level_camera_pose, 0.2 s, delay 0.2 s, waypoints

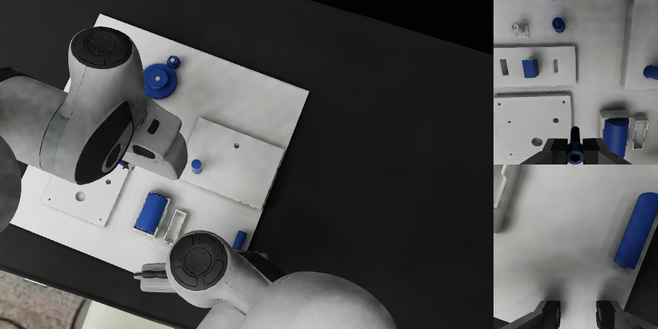R -56 1092 53, 0 100 -4, 100 0 -2, 27. L -187 1010 233, -8 97 -24, 92 -2 -38, 11. Camera 1109, 0 98 22, 100 0 0
R486773263500600496600500498027 L453752308492597476592498462011

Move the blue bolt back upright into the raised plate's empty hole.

R486774264499600496600501498029 L487752317499595469593489464000
